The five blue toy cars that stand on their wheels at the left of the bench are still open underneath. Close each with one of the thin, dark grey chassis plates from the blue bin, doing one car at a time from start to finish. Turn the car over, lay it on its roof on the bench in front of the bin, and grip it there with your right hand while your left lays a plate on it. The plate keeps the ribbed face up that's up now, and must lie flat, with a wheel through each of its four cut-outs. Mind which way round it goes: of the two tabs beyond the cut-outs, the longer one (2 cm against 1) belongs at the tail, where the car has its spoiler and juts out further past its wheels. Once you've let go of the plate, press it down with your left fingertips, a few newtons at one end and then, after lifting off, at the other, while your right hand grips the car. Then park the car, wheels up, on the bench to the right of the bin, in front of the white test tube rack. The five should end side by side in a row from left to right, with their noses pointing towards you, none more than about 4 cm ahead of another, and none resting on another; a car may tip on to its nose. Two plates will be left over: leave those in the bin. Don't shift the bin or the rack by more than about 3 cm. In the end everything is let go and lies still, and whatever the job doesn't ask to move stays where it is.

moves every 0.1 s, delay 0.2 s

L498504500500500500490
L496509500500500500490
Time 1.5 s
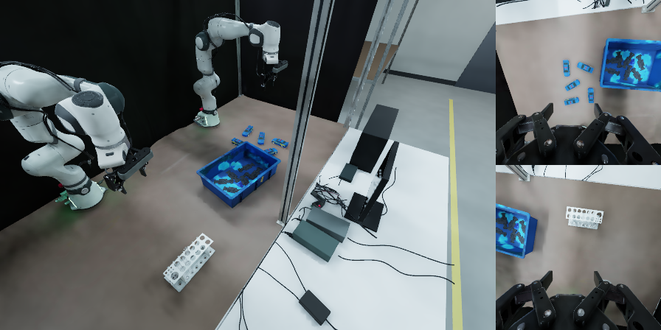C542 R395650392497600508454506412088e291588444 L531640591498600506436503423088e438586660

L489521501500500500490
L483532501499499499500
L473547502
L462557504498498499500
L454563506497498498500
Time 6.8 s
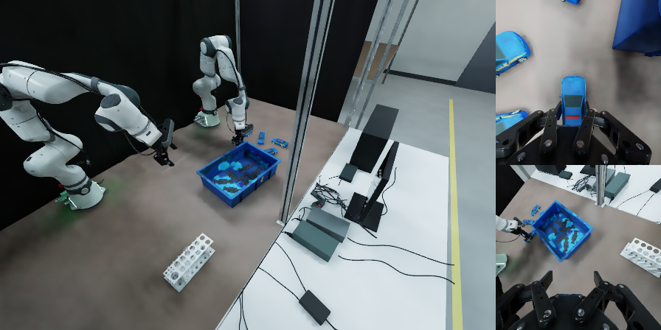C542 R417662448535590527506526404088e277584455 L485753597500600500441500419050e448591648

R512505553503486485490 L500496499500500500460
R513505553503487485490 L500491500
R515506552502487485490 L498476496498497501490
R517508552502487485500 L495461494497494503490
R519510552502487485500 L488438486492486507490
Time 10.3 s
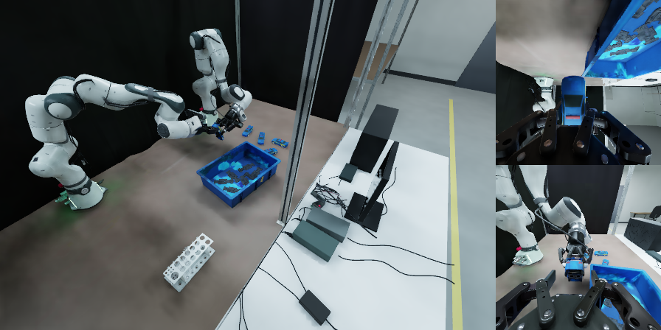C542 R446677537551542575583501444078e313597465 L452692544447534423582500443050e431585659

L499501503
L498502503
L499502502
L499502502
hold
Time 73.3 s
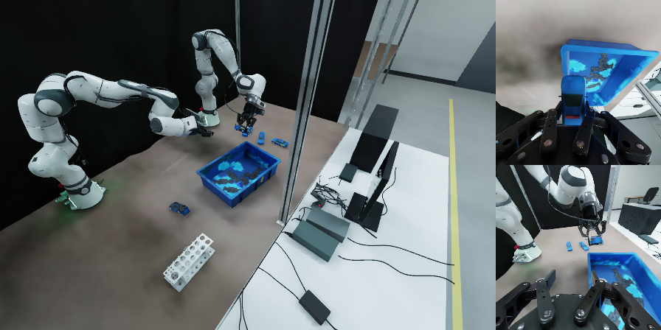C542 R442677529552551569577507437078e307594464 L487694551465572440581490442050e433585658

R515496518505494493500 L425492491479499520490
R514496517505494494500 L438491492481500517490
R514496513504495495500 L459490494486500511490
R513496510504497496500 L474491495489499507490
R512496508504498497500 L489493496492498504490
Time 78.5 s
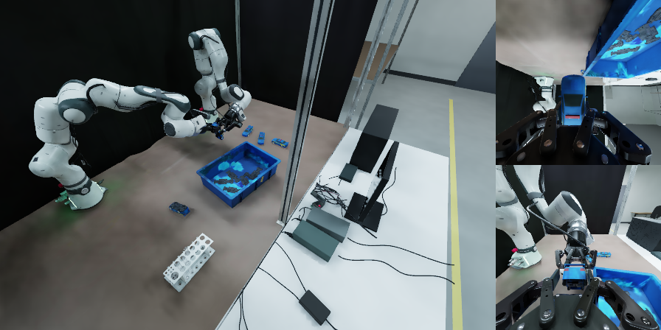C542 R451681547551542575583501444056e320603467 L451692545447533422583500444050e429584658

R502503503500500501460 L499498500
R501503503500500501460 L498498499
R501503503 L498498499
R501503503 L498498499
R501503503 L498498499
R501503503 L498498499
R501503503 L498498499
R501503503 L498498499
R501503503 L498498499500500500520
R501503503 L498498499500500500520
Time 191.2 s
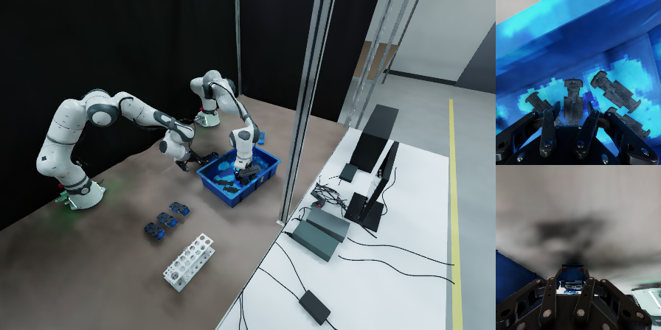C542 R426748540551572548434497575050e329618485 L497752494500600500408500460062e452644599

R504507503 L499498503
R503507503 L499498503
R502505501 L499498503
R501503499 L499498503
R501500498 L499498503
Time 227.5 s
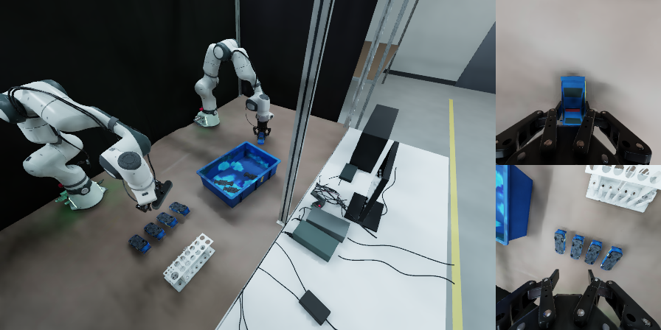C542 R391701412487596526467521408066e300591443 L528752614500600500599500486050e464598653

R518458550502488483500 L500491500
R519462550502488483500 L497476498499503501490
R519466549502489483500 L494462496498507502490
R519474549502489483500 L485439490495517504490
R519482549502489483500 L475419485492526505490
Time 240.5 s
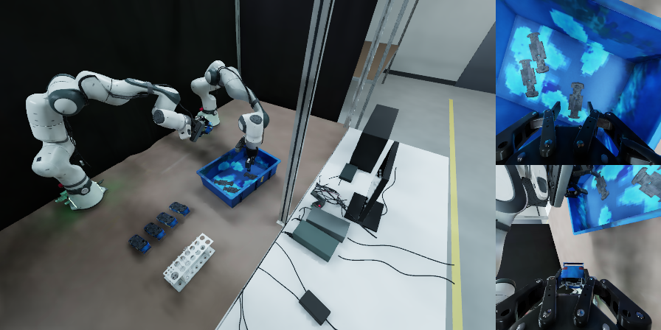C542 R438685544553559561444578474050e310597471 L505737509495600502538500592062e461629611

R482559494525545539490 L516536497499506497500
R485569495525547538490 L513524499500504498500
R489575497525547537490 L512513499500503499500
R494579499523542531490 L511505499500503499500
R499579502520537526490 L510501500501503499500
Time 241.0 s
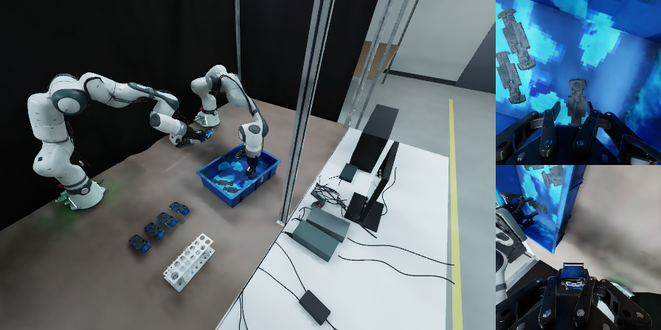C542 R429702541553567552415538536050e312598474 L507750507499600500544501590062e462636608

R507578504515528518490 L510500500501503499500
R513577505510519511490 L509501501501503499500
R516574505504510505490 L509503503501503499500
R516571506500504501490 L508503503
R514558507 L505503503
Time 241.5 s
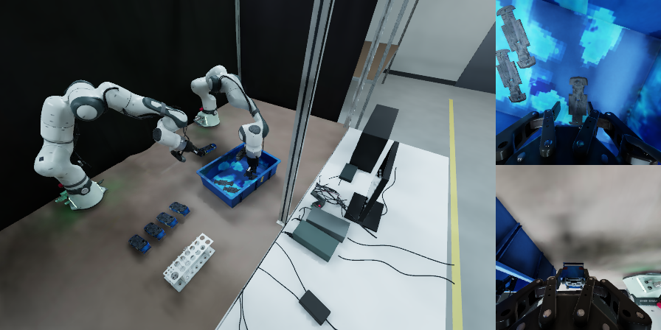C542 R424730539551572547433499574050e322608479 L508750506499600499545501589062e463638607

R513547507497499497490 L502501501
R511530507497498497490
R511518506497498497490
R510509505498498497490
R509506505498498497490
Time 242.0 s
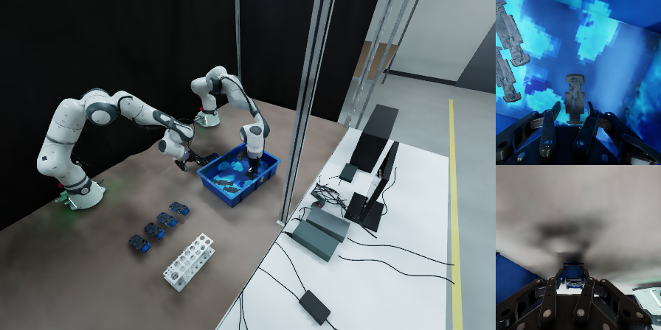C542 R425748539551572546435497576050e328618485 L510751507500600500546500589062e463639607

R508506504498498497490
R506507504497497497490
R506507504497497497490
R506507504497497497490
R505507504498498498490
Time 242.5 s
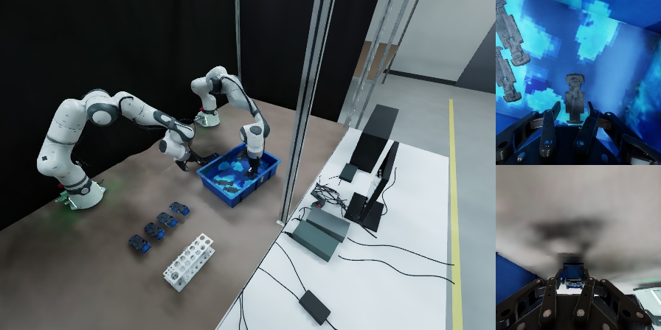C542 R426748540552572547435497576050e329619486 L510751507500600500546500589062e463639607

R504507503
R503506502
R502503500
R500501498
R498501498
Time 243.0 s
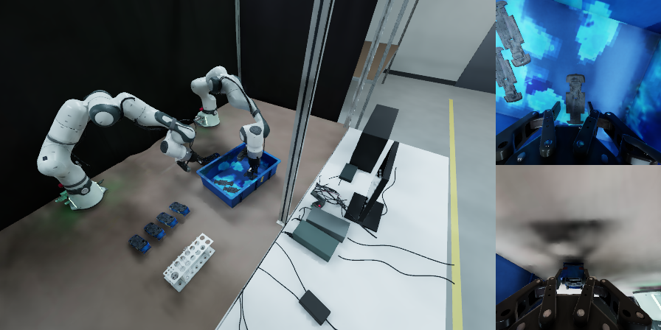C542 R428749541552571547434500575050e330621487 L510751506500600500546500589062e463639607

R497501498
R497501498
R497501498
R497501498
R497501498
R497501498
R497501498
R497501498
R497501498
R497501498
R497503498
R497505498
R497507499
R498508499
R498510499
R498512499
R498515500
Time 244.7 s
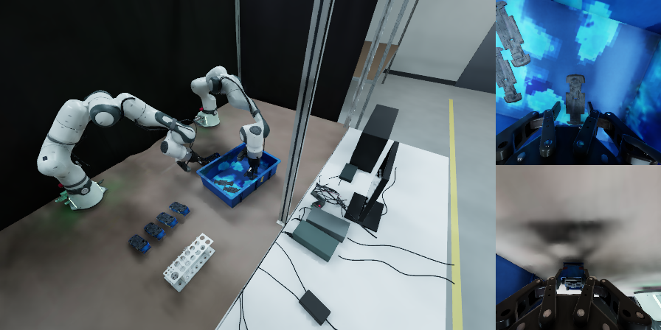C542 R428750541552571546434500575050e330621487 L510751507500600500546500589062e463639607

R499517500
R499517501
R500519502
R500520502
R500500500500500500490
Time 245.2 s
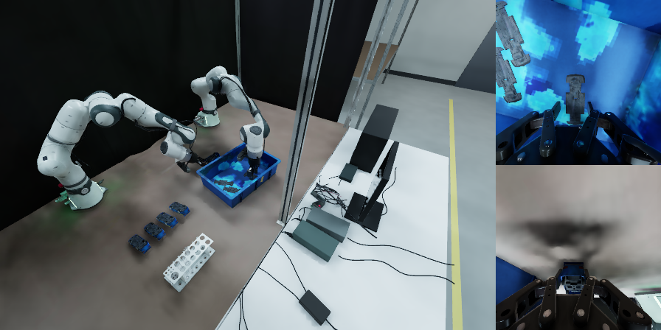C542 R428751540553572546434500575050e330621487 L510751507500600500546500589062e463639607

hold
R500499500
R500498500
hold
L501501500
hold
L502502499
L502504499500501500500
L502507499
L501510499
L501512498
L501513497
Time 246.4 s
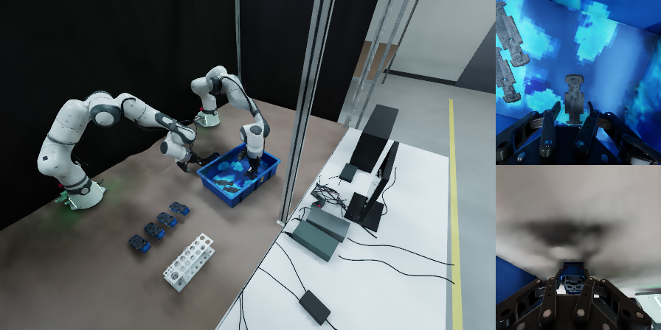C542 R428751540553572545434500576050e330621488 L510751507500600501546500589062e463639607

L502512496
L503512495
R500498501 L503511494
R500498501 L503510494
R500498501 L503510493
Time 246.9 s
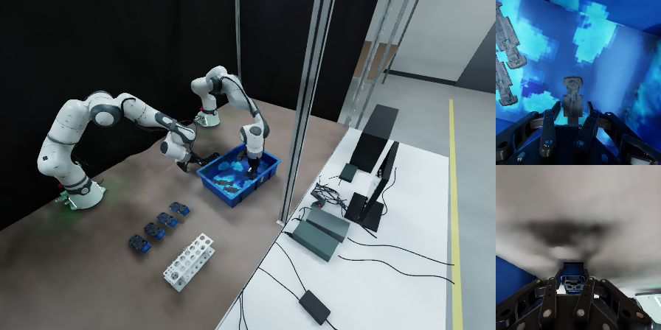C542 R428751540553572545434500575050e330621488 L510753508499600502547499588062e463639607

R500498501 L503509493
R500498501 L503508493499501500460
R500498502 L503506494499501500460
R500498502 L503503494499501499460
R500498501 L503506499500501500460
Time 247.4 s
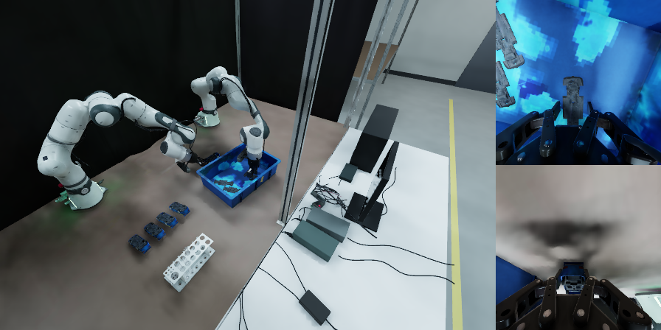C542 R428751540553572545434500576050e330621488 L510754507499600501547500588054e463640607

L502506500500501500460
L501506501500501500460
R501499500 L501506501501500500460
L500506502
L500506502
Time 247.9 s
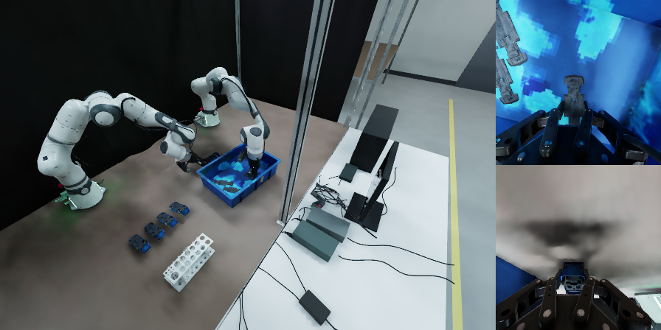C542 R427751540552572546434500575050e330621488 L510754506500600500547500588044e463640607

L500506502
L500506502
L500506502
L500506502
L500506502
L500506502
L500506502
L500506502
L499506503
L499506503
L499500503
L499495503
L494480506501497500490
L489464509501495500490
L475440519501486500490
L460418529501478501490
L437404545501468501490
L420398559502461502490
L407407572502455502490
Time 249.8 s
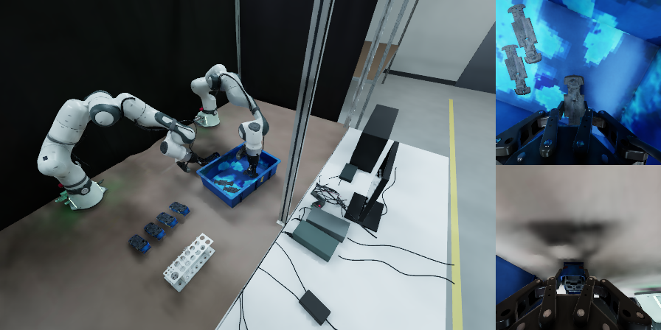C542 R428750540553572546434500575050e330621488 L508743506501600498535501594044e461632610

L403419580501452502490
L404441584501450502490
L408459584500449501490
L417480578499452501490
L425495572498456501490
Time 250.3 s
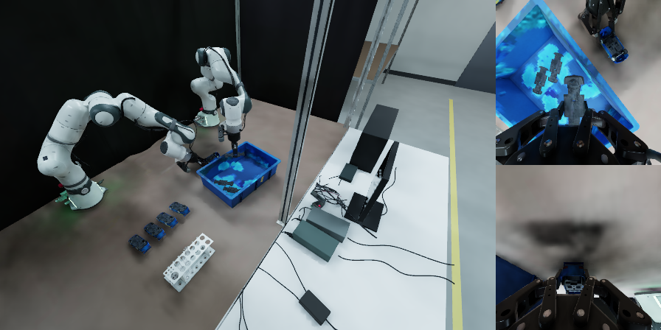C542 R428750540553572546434500575050e330621488 L477714521501600500482500598044e444601626

L440518560498464502490
L453536550498471502490
L469545536498480503490
L481548526499486503490
L490533517499491502490
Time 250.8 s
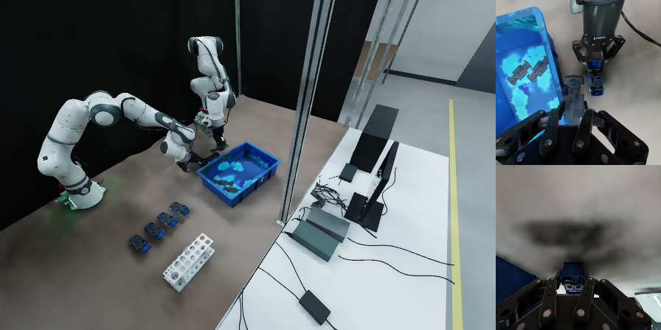C542 R428750540553572546434500576050e330621488 L455717538503600500443501582044e432591639

L495519511500493502490
L497506508500495501490
L499497507499495500490
L500493506499495500490
L500493507499496500490
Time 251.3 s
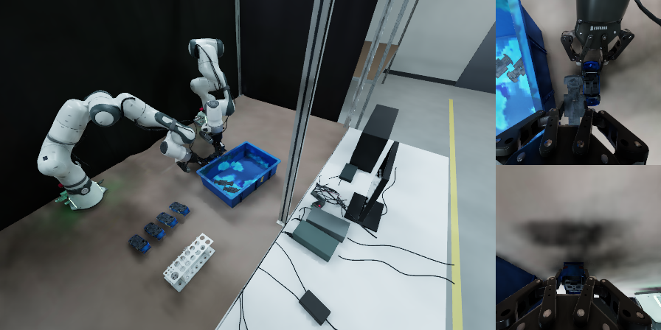C542 R428750540553572546435500576050e330621488 L451731543500600500437500577044e434593635

L499493507499496500490
L499493507499496500490
L499493507
L498494508
L497495507
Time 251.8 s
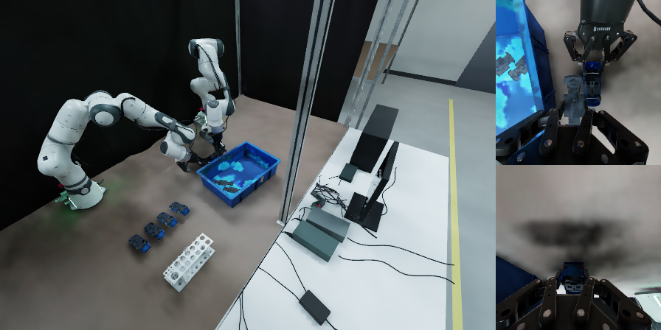C542 R428750540553572546435500576050e330621488 L451731543500600500434500575044e434593636

L497497505
L497498502
L498500500
L499501498
L500502498
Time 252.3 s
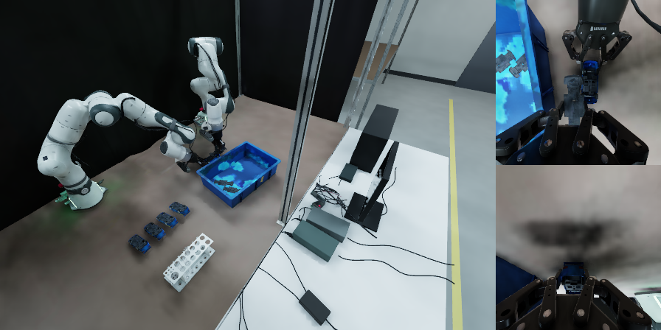C542 R428750540553572546434500575050e330621488 L451729545501600499433501574044e432591638

L501502498
L501502498
L500502498
L500502498
L500502498
L500502498
L500502498
L500502498
L500502498
L500502498
L500502498
L495502498502501500490
L490502499503501499490
L478505501505500497490
L468507504507499495490
L466511505509499494490
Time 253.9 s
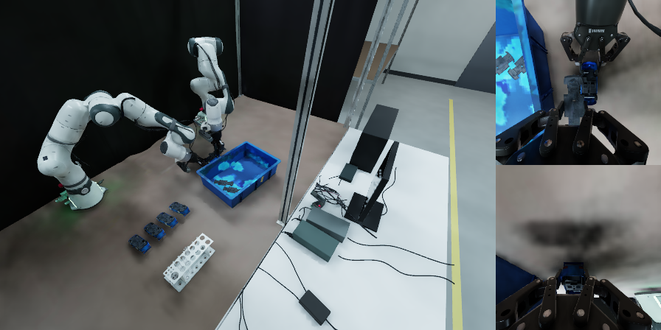C542 R428750540553572546434500575050e330621488 L450730544500600499434501575044e432591638

L468515505509499492490
L481519503507499493490
L492522502505499494490
L502523502503498496490
L508522501502498496490
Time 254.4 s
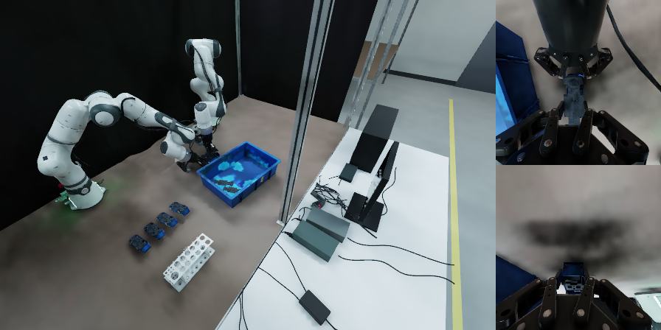C542 R428750540553572546434500575050e330621488 L435735546503600507434497575044e429593633

R502499501 L508518499501499496490
R502499500 L507515498500499496490
R502499500 L507509498500499496490
R502498500 L506506499500499496490
R502499500 L506503499500499496490
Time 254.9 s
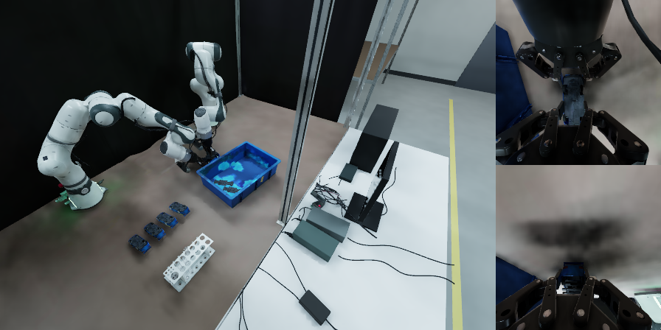C542 R427751540553572546434500575050e330621488 L435742546504599509434495575044e430596629

L506501499500499496490
L506501499500499496490
L506501500500499496490
L505501500500499497490
L504500500
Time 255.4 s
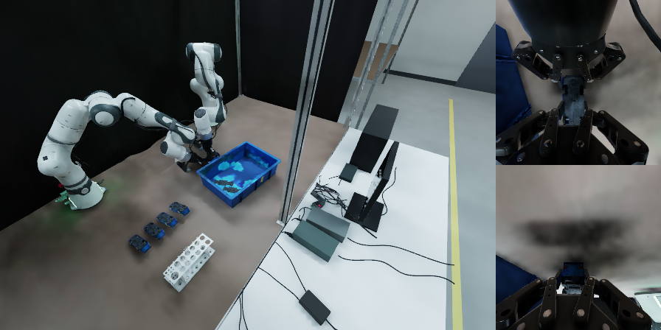C542 R428750540553572546434500575050e330621488 L435743546504599509434496575044e430597628

L502500499
hold
hold
hold
hold
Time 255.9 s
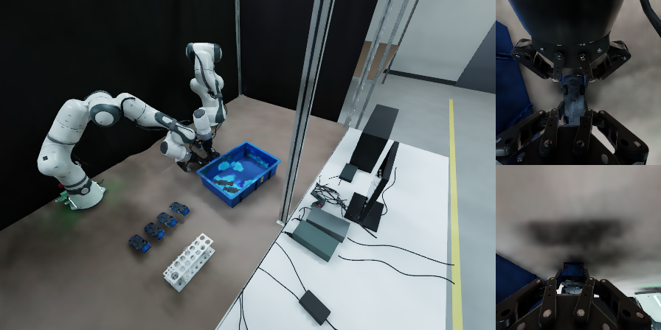C542 R428750540553571546434500575050e330621488 L436743546507599509433498574044e431597627

hold
hold
hold
hold
hold
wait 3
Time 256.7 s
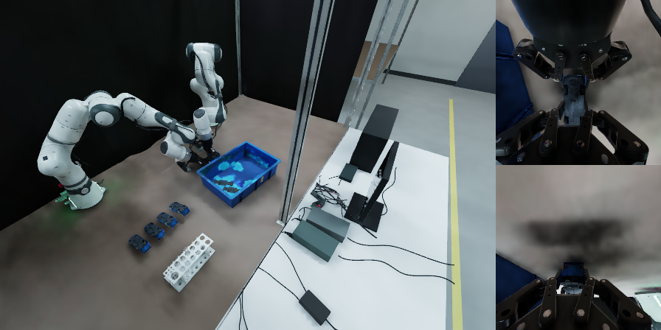C542 R428750540553572546434500575050e330621488 L436743546507599509433498574044e431597627

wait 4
L501501501
L501503500
L502505500
L502506500
L501505499
L501503498
L501502498499500500514
L501502498499500500514
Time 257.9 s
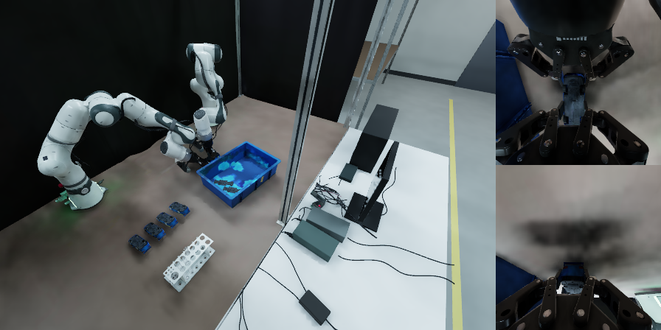C542 R428751540553572546434500576050e330621488 L437744546507599510433497574044e431597627

L501502498499500500514
L501502498499500500511
L500501498
L500501498
hold
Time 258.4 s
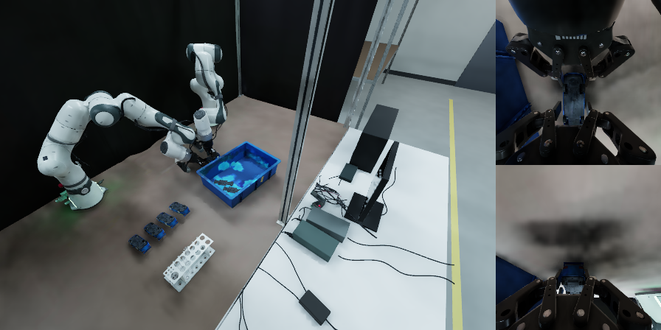C542 R428751540553572546435500576050e330621488 L437745546507599510433497574058e431597627

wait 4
L500495500
L500491500
L501485501499500501500
L502478503
L506478509496500505460
